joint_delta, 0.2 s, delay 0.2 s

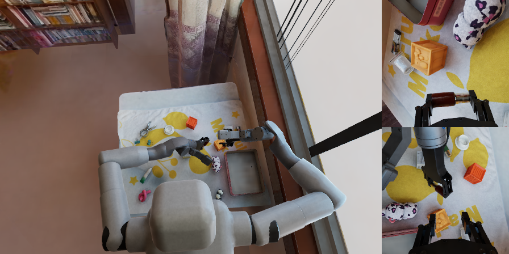R joints 52 72 -64 -105 23 13 51, 414 -181 213, 23 58 -78, 96 0 28, 43. L joints -71 18 107 -85 2 17 -28, 431 -102 71, 27 -52 -81, -55 61 -57, 60. Camera 42 -12 1282, 38 -1 -92, -4 -100 0

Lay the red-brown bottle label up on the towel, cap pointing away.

R464488487510437311437499 L387454652507831299558481
